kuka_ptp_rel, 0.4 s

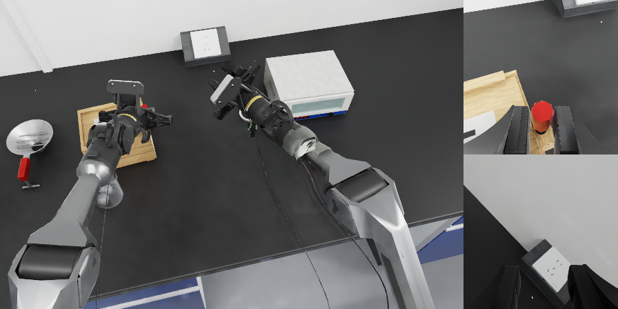R joints 14 144 -114 -26 -22 -15, 670 -88 157, 91 40 -7, 34 -68 65, 33. L joints -17 136 -116 -2 21 3, 627 109 124, 79 -24 -57, -31 -95 -2, 15. Camera 18 34 778, 55 -13 -82, -23 -97 0

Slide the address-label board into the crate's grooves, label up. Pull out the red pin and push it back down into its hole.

R: GRIP(33.6)
L: PTP_REL {A1 0.17, A2 0.45, A3 0.40, A4 -1.38, A5 -1.05, A6 1.73}
L: GRIP(0.0)
